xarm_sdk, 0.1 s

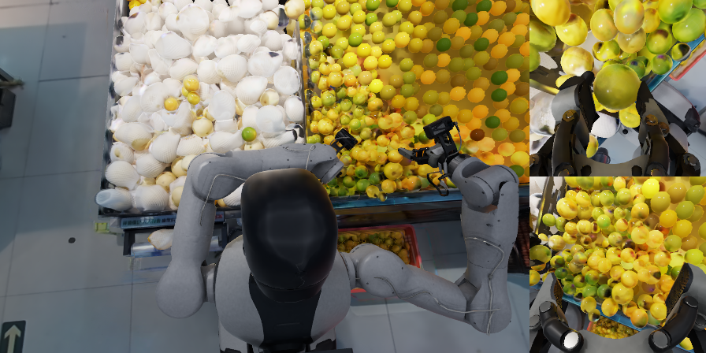R 356 -451 322, 77 29 -57, 37 -93 2, 121. L 353 -226 151, 26 -32 -91, -77 -63 0, 43. Camera 22 31 1172, 29 -2 -96, -9 -100 -1
right.set_servo_cartesian([356.3, -451.4, 321.8, 177.8, -55.4, 23.2])
right.set_gripper_position(850)
left.set_servo_cartesian([353.3, -226.3, 150.8, 179.7, -24.3, -50.5])
left.set_gripper_position(303)

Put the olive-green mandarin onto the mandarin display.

left.set_servo_cartesian([359.6, -241.0, 105.9, 180.0, -24.1, -50.1])
left.set_gripper_position(195)
